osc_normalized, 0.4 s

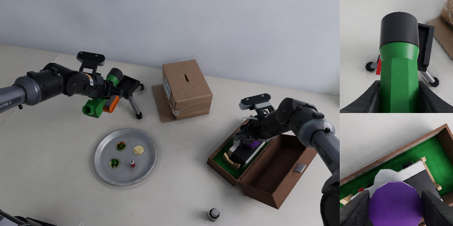R 417 -212 96, 30 18 -94, 52 -85 0, 54. L 432 255 155, 62 -2 -79, -2 -100 1, 36. Camera 1 -67 688, 58 15 -80, 25 -97 0

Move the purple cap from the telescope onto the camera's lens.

[0.003, 0.003, -0.044, 0.000, 0.000, 0.000, 0.06, 0.000, 0.000, 0.000, 0.000, 0.000, 0.000, 1.00]
